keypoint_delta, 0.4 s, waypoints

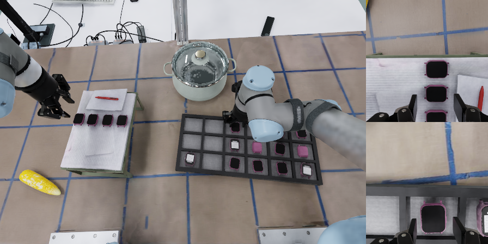R 181 756 324, 0 100 1, 100 0 -7, 49. L -404 559 308, 0 100 0, 6 0 100, 50. Camera 813, -5 91 41, 100 5 0

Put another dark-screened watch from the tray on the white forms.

R499525499495499500504499500 L499499501500501493501500502
